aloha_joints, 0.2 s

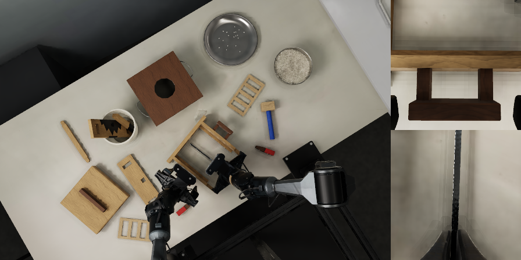R joints 65 101 -43 -38 23 76, 195 -29 27, 37 13 -92, 37 -93 1, 4. L joints -20 87 -38 -35 32 70, 225 107 66, 14 -39 -91, -94 -35 0, 90. Camera 247 52 1331, 8 -5 -100, -52 -86 0
[-0.352, 1.513, -0.661, -0.616, 0.554, 1.228, 0.90, 1.143, 1.757, -0.756, -0.658, 0.406, 1.321, 0.04]

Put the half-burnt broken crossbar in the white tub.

[-0.361, 1.529, -0.651, -0.658, 0.531, 1.264, 0.91, 1.147, 1.758, -0.772, -0.649, 0.425, 1.330, 0.00]
